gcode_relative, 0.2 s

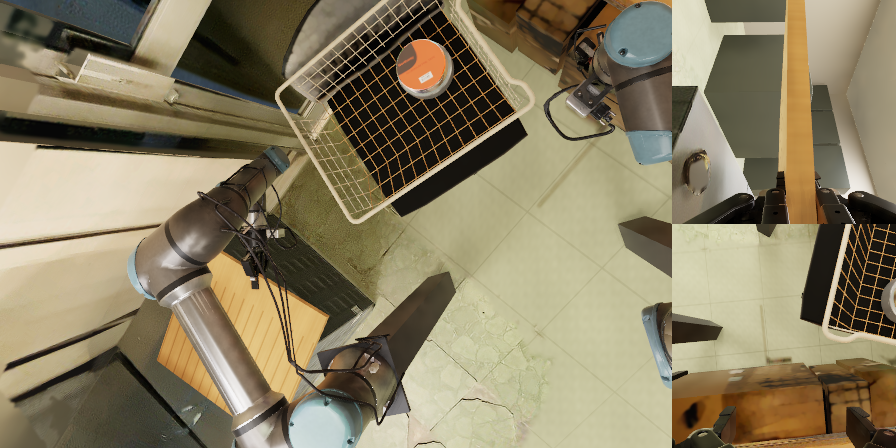R 414 -248 432, 0 1 -100, 89 45 0, 87. L 254 721 176, -95 30 0, 0 0 100, 19. Camera 288 -75 1442, 4 37 -93, -31 -88 -36

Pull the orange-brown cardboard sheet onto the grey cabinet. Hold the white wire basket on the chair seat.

T1 G91 G1 X0.0 Y0.0 Z0.0 A0.0 B0.0 C0.0 S87.6
T2 G91 G1 X0.9 Y24.3 Z-44.4 A0.0 B0.0 C-5.6 S0.3
